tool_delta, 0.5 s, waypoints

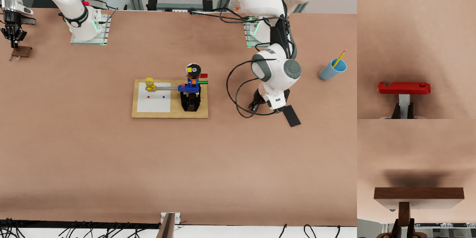R -903 878 723, -10 49 -86, 99 -1 -12, 12. L 379 920 383, -3 100 1, -46 0 -89, 12. Camera 936, 0 95 32, 100 0 0

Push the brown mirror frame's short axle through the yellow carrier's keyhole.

R435490513499501500489 L501500500500501500488
